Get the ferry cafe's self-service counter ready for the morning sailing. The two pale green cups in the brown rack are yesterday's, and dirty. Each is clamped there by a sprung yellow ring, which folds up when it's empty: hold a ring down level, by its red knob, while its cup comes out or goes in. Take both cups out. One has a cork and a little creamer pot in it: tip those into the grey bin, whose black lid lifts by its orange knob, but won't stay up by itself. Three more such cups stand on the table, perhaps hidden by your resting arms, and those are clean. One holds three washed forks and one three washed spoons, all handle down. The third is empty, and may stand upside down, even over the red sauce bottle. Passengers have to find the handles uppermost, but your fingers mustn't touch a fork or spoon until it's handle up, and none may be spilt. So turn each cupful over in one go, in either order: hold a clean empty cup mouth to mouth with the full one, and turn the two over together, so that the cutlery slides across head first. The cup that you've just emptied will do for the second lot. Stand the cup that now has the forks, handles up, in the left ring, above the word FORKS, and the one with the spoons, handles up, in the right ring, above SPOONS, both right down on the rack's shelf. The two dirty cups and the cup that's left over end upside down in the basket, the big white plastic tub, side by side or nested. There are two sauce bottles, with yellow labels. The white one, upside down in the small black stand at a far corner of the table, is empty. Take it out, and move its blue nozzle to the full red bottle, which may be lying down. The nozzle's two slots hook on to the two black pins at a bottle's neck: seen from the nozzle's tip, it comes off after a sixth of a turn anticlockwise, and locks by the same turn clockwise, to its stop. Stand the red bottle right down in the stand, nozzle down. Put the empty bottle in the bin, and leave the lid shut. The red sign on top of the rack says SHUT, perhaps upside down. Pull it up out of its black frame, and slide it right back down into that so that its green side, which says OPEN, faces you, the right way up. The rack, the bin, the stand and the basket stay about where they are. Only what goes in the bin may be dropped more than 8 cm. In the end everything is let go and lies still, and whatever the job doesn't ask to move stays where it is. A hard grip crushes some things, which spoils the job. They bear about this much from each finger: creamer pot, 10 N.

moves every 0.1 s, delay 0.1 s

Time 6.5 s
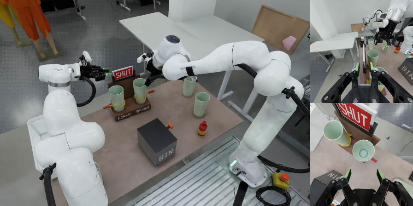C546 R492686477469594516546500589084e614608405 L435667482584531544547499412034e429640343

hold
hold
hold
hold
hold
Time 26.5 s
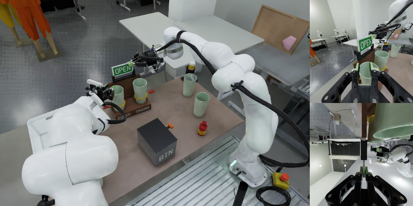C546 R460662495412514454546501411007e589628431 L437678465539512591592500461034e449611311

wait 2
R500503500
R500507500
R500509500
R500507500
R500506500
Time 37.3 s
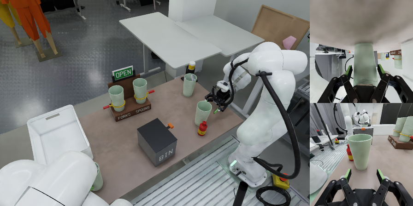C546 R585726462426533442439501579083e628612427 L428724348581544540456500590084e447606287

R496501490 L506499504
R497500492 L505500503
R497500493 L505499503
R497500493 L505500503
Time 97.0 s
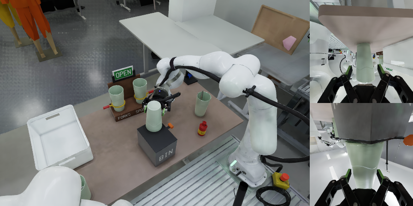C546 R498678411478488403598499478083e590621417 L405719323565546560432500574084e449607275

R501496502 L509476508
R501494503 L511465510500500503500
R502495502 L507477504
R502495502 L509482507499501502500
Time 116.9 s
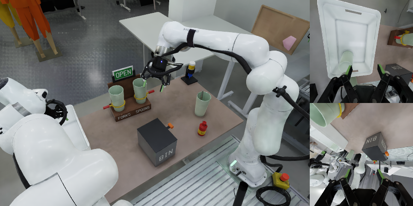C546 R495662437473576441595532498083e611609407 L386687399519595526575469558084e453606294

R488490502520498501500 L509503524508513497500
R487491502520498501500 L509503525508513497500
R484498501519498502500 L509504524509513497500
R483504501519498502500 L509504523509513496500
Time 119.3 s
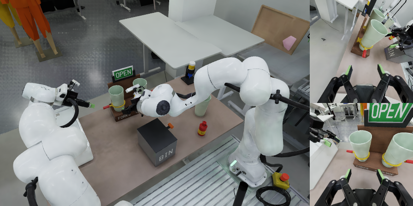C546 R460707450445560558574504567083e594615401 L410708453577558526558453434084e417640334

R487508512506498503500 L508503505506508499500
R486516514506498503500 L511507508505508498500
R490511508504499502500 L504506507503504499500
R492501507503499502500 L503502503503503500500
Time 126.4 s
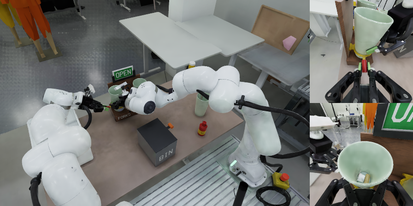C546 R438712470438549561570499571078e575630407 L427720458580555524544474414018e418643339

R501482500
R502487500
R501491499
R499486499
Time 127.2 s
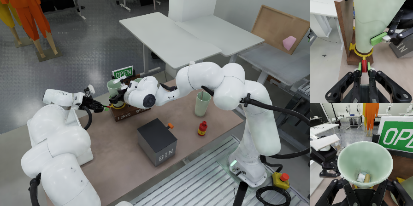C546 R438701470438549561570500571078e578627407 L427720458580555524544474414018e418643338

R501493499
R500493500
R500496500
hold
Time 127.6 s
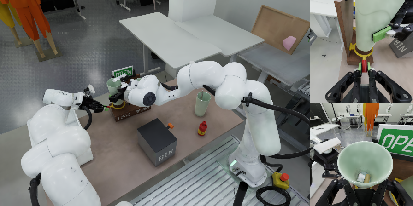C546 R439698470438549561570500571078e579626407 L427720458580555524544474414018e418643338

hold
hold
hold
R513484499500506500490
R526468498500511500490
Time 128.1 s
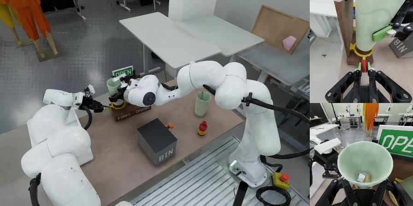C546 R439697471439549562571500570078e581625406 L427720458580555524544474414018e418643338

R536457494501514499490
R536461494500514499490
R534467498500513499490
R533467499500512500490
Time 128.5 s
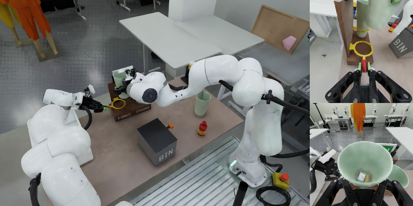C546 R454679469454548574585499553078e594615402 L427720458580555524544474414018e418643338

R534470500500511500490
R533474500500510500490
R531480501500509500490
R530483503500509500490
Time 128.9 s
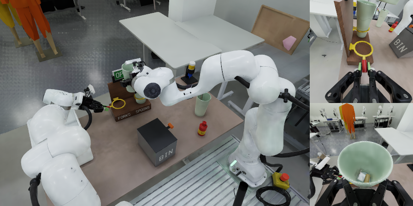C546 R466668470464548580591499541078e603610400 L427720458580555524544474414018e418643338

R530487504500508500490
R531489506500508500490
R532496508500508500490
R532500509500508500490
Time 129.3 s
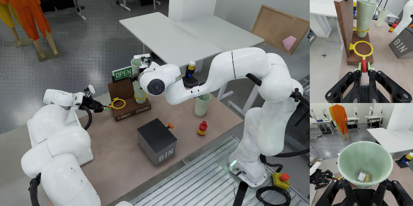C546 R480663472475548584596499529078e611608399 L427720458580555524544474414018e418643338

R530506511500508501490
R529508513500508501490
R527511514501507500490
R525513514501507500490
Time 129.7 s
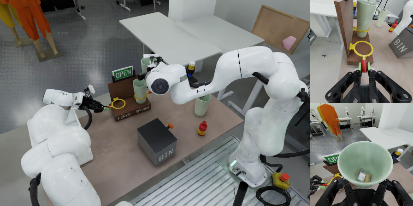C546 R493666477485548586598499517078e617607399 L427720458580555524544474414018e418643338

R525515514500508501490
R524516515500508501490
R523517514501507501490
R523517514501507501490
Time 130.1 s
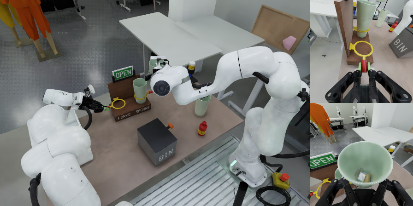C546 R504672484496548587600499506078e618606400 L427720458580555524544474414018e418643338

R523517515501507500490
R523517516500507500490
R522518516500507501490
R521519515501507501490
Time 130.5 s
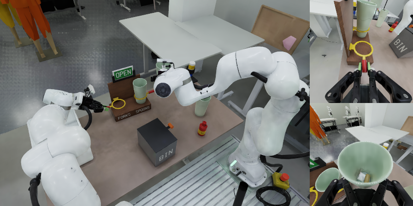C546 R515681491506549587600499493078e618607401 L427720458580555524544474414018e418643338

R521518515501507500490
R522518515501507500490
R522517516500507501490
R523517515500506501490
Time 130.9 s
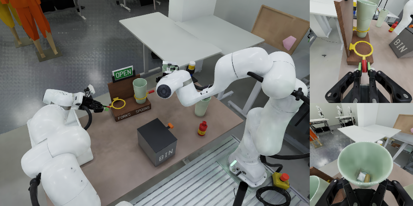C546 R525689497516548586598499482078e616607402 L427720458580555524544474414018e418643338

R522516515501506500490
R523517515501506500490
R523517516501507501490
R524516515501507501490
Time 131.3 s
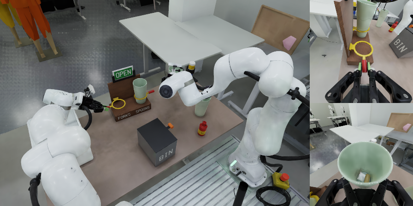C546 R535695502524548585596499474078e615607404 L427720458580555524544474414018e418643338

R523515515501506500490
R524516514500506500490
R524517513500506501490
R524518513500506501490
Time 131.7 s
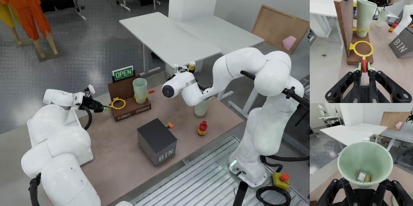C546 R547703509533548581593499463078e613608406 L427720458580555524544474414018e418643338

R521521511501506500490
R519523511501506500490
R510527507501505501490
R504526504500503501490
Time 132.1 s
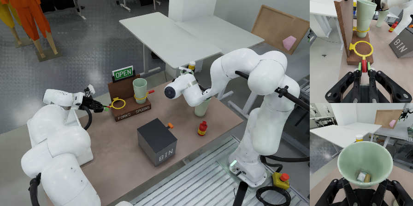C546 R555711512540548579590499456078e610609408 L427720458580555524544474414018e418643338

R500520502
R499515502
R499512502
R499512502
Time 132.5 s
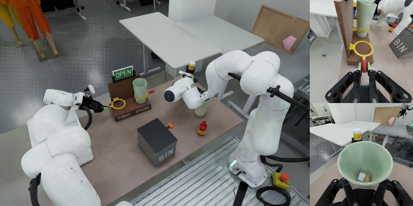C546 R556720512541548577589498454078e605611410 L427720458580555524544474414018e418643338

R499510502
R498506502
R498505503
R498506502
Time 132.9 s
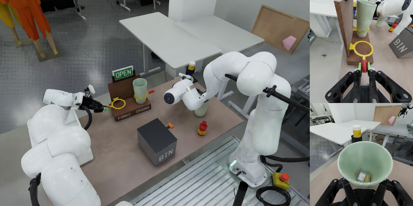C546 R556724512541548577589498454078e602613410 L427720458580555524544474414018e418643338

R499507502
R499507502
R499505502
R499503502
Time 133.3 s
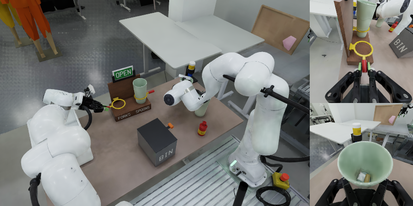C546 R556726512541548577589498454078e601613411 L427720458580555524544474414018e418643338

R498500502
R498500502
R499500502
hold
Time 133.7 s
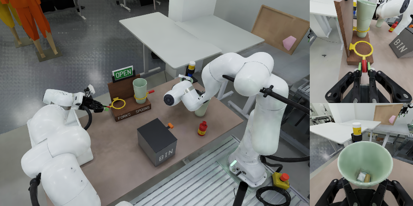C546 R556726512541548578589499454078e600613411 L427720458580555524544474414018e418643338

hold
hold
hold
R500500500500501500514
R500500500500501500506
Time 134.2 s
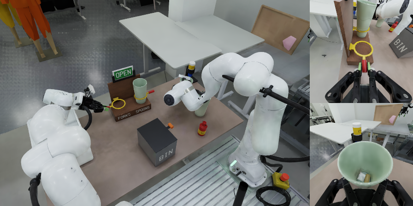C546 R556726513541548578589499454078e600614411 L427720458580555524544474414018e418643338

R500500500500501500506
hold
hold
hold
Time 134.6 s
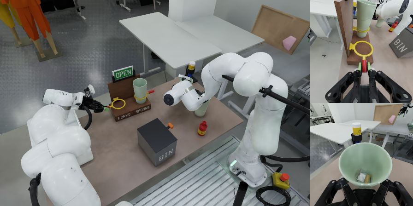C546 R556726513541548578588499453084e600614411 L427720458580555524544474414018e418643338

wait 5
R493500487
R487500475
R483499467
R486499469
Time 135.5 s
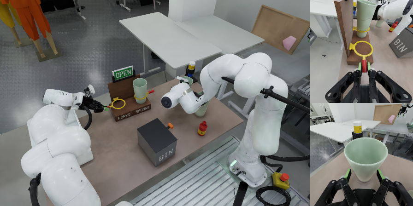C546 R551727504541548578588499453084e598614409 L427720458580555524544474414018e418643338

R490498471500507501500
R493497471499514502500
R500494472498518502500
R508494473498518502500
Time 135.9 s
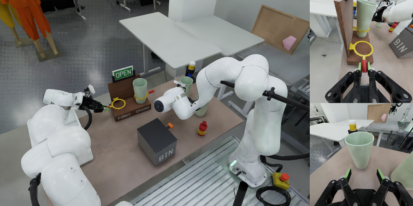C546 R548726492553550569579500439084e596614406 L427720458580555524544474414018e418643338

R517494474499519501500
R518494473499519501500
R515498472499519500500
R513501471500519500500
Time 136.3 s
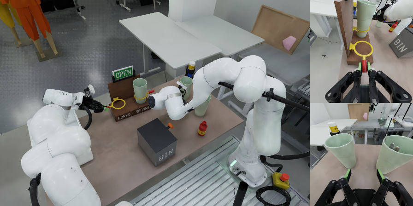C546 R555724481567552553562500421084e594615406 L427720458580555524544474414018e418643338

R511504473500517499500
R509505478500514498500
R507504484501511499500
R504503491501507499500
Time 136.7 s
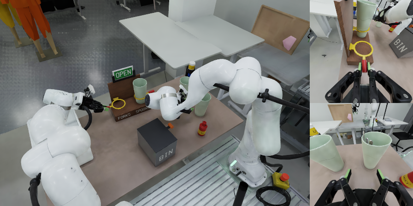C546 R560725470580550534540499408084e590617406 L427720458580555524544474414018e418643338

R506501496500505500500
R510500498501506500500
R511501499501506499500
R509501499500505499500
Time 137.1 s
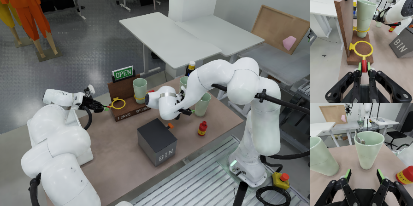C546 R562726468582549528533499406084e589618406 L427720458580555524544474414018e418643338

R507501499501504500500
R506500500501504500500
R507500499500504499500
R507501499500504499500
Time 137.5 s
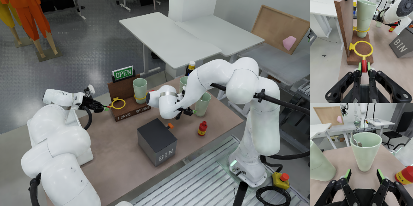C546 R565726467584548523527499404084e589619407 L427720458580555524544474414018e418643338

R503501501e497501496
Re498500495
hold
hold
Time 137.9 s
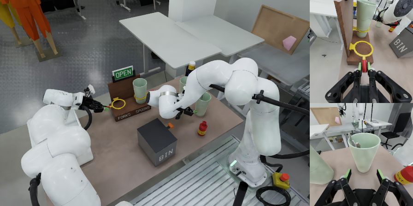C546 R566726467585548521525499403084e588619406 L427720458580555524544474414018e418643338

R502500502
hold
hold
hold
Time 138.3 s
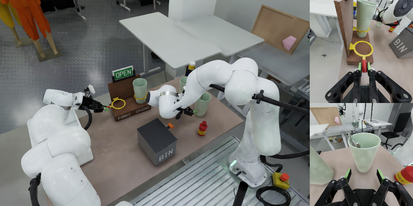C546 R567726467585548521525499403084e588619406 L427720458580555524544474414018e418643338

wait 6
R510501503501500501500
R520502506
R517502505
R513500504
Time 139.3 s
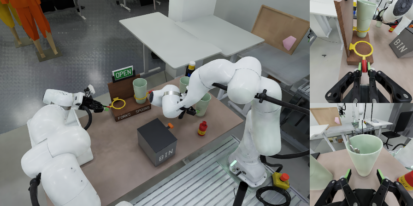C546 R573727469585549521525500403084e591617406 L427720458580555524544474414018e418643338

R511500503
R514500503
R511500503
R506499501
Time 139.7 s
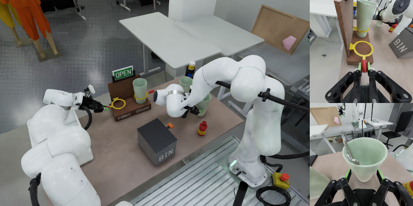C546 R577727470585548522525500403084e594616407 L427720458580555524544474414018e418643338

R505500501
R505501502
R507500503
R507500503
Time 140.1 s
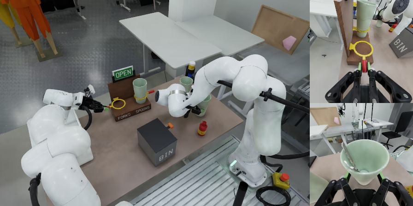C546 R579727471585548522525500403084e596615407 L427720458580555524544474414018e418643338

R507500502e502498496
R504500501e500499495
hold
hold
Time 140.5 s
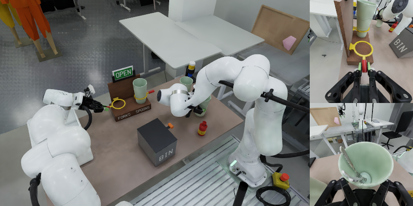C546 R581727471585548522525500403084e596614406 L427720458580555524544474414018e418643338

hold
hold
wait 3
R500500500500500500460
R500500500500500500460
